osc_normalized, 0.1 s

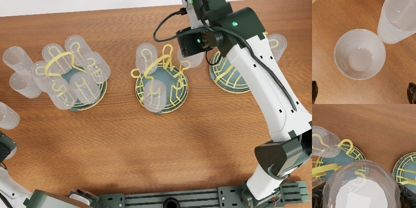R 416 -83 287, 49 16 -86, 29 -96 -1, 67. L 175 520 146, 41 40 -82, 72 -69 2, 93. Camera 15 32 903, 34 0 -94, -6 -100 -2

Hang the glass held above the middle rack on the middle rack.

[0.000, 0.001, 0.004, -0.001, -0.004, 0.000, 0.44, 0.002, -0.002, 0.000, 0.000, 0.000, 0.000, -0.99]
